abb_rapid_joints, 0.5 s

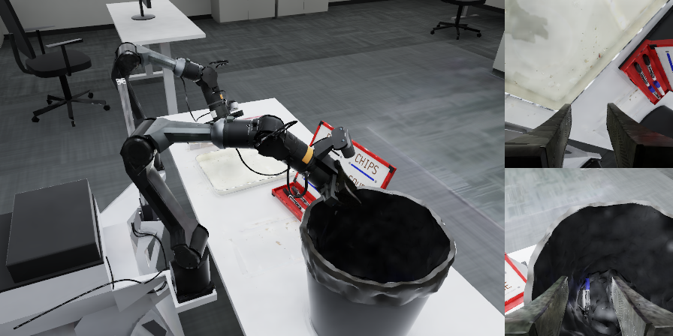R joints -32 67 -64 9 39 -9, 316 -447 323, 70 -34 -63, -43 -90 0, 45. L joints -5 77 -48 -36 55 -40, 255 157 157, 16 -48 -86, 71 -56 44, 35. Camera -132 -993 840, 32 77 -55, 92 -38 -1
T_ROB_R: MoveAbsJ [-31.6,66.9,-63.7,8.6,39.4,-8.7], vmax, fine, tool0;
T_ROB_R: g_MoveTo 44.5;
T_ROB_L: MoveAbsJ [-4.5,77.4,-47.9,-36.3,55.2,-39.7], vmax, fine, tool0;
T_ROB_L: g_MoveTo 35.2;

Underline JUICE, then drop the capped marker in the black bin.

T_ROB_R: MoveAbsJ [-14.9,58.1,-58.3,9.2,42.5,-9.5], vmax, fine, tool0;
T_ROB_R: g_MoveTo 45.0;
T_ROB_L: g_MoveTo 36.1;
